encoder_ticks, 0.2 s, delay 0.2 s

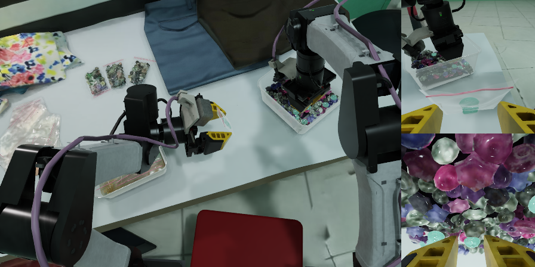R joints 12 134 109 -73 4 -27, 410 -154 35, -12 -10 -99, 64 -77 0, 23. L joints -7 95 33 27 64 31, 310 43 123, 25 -94 -25, -96 -26 2, 48. Camera -4 -2 745, 42 13 -90, 5 -99 -12
2187,3575,3292,1214,2095,1737,23,1972,3124,2421,2353,2776,2403,48

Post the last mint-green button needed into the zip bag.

2170,3483,3192,1296,2057,1716,22,1972,3124,2421,2353,2776,2403,44
